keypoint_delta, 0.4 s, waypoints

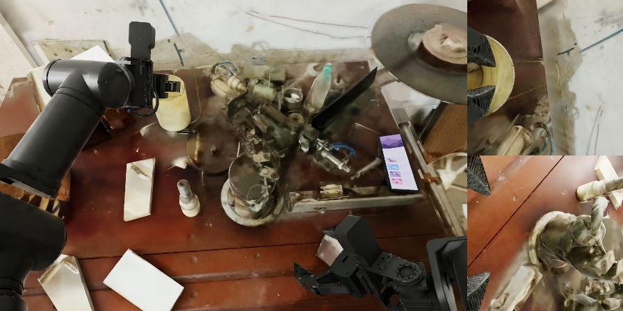R 159 662 154, -44 77 46, 72 0 69, 95. L -186 605 584, 7 72 69, 99 0 -11, 26. Camera 743, 0 86 51, 100 0 0

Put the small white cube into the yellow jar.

R500500500500500500500500500 L498455478539502495460501503
